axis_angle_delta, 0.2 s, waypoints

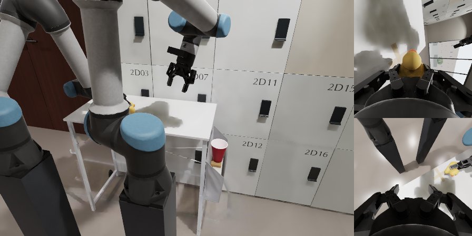R 422 -235 226, -31 25 -92, 50 86 6, 85. L 448 35 75, -23 -85 -48, -21 -44 87, 64. Camera -460 -460 576, 85 22 -48, 24 -97 -1

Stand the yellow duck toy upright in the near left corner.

right position: 0.0 0.0 -0.1; rotation: 0.63 0.77 0.04 0.9; gripper: 8.5
left position: 0.7 7.4 1.0; rotation: 0.62 -0.58 0.54 21.9; gripper: 2.4
